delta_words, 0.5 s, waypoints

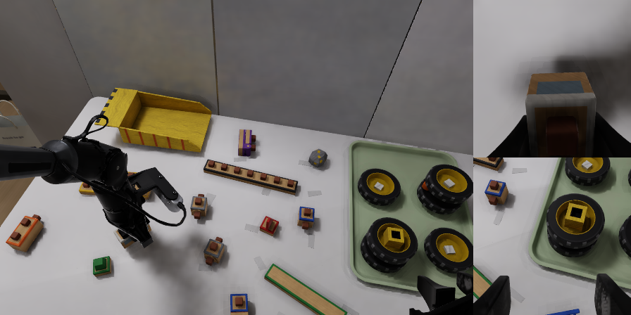R 275 472 162, -7 69 72, 100 1 9, 50. L -207 646 331, 0 100 0, 65 0 -76, 31. Camera 693, 0 78 62, 100 0 0

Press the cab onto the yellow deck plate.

R down 6 near 3 tipnear 1 open 1 L up 11 away 2 ccw 1 close 31
